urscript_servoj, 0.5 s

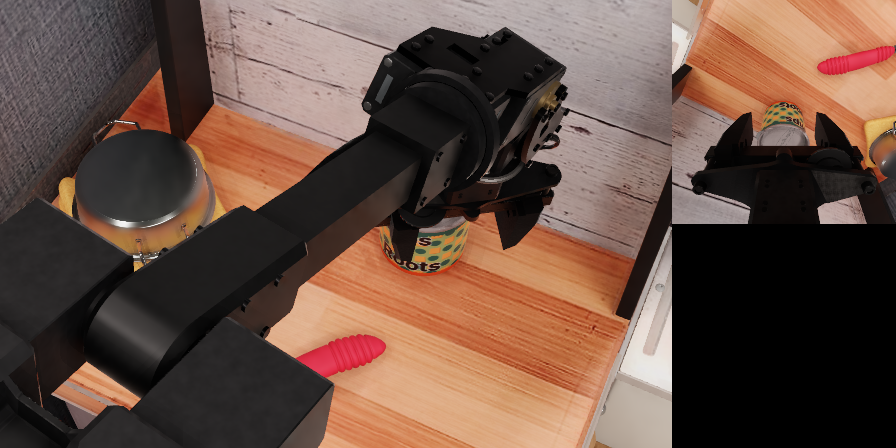R joints -9 10 13 8 63 -48, 339 -33 112, 14 9 -99, -56 83 -1, 55. Camera -8 -122 620, 52 25 -82, 43 -90 0
servoj([-0.1552, 0.1799, 0.2339, 0.1436, 1.0924, -0.8354])
rq_move(2)

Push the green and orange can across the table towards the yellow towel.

halt
